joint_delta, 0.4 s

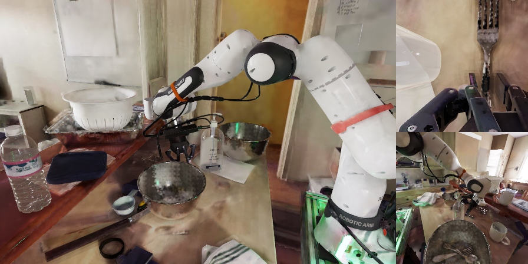R joints 0 42 -16 -90 15 108 31, 580 -112 20, -35 16 -92, 76 62 -18, 30. Camera 211 644 528, 35 -86 -38, -92 -39 3

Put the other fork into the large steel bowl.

R497505501501506508495470
